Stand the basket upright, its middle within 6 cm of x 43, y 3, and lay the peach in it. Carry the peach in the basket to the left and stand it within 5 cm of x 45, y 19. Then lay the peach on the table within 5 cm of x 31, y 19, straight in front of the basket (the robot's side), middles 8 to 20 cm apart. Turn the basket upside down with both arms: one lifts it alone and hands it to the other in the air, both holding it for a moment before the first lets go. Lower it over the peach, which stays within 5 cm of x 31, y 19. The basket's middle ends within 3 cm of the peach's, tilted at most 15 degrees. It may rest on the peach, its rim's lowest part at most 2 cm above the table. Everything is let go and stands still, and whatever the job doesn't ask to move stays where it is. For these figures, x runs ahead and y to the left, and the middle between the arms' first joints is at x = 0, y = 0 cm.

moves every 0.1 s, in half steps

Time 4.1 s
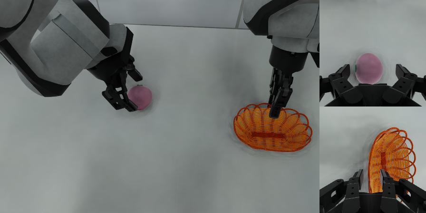C557 R563683372493591458485458411032e561544310 L483683383552585493490498401085e446540314

R497532492 L509538515505500507500
R498522498 L502524514505498507500
R498510502506500499468 L498512512505498505460
R499504504506500499468 L494506511505498505460
R499504504506500499471 L494506511505500505460
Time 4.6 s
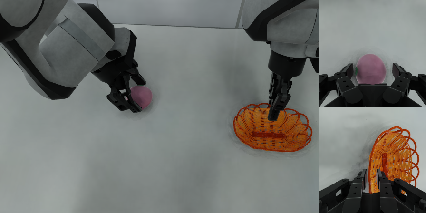C557 R563685371493591459484458411019e561544311 L484686384552585493490498401073e447541316

R498504502504500499481 L493506509505500505460
R498504502504500499491 L493506509503500506460
R498504502504500499492 L491508508503498506460
R492482503504506499492 L491486508503498506460
R486458500504510499492 L491464506503498506460
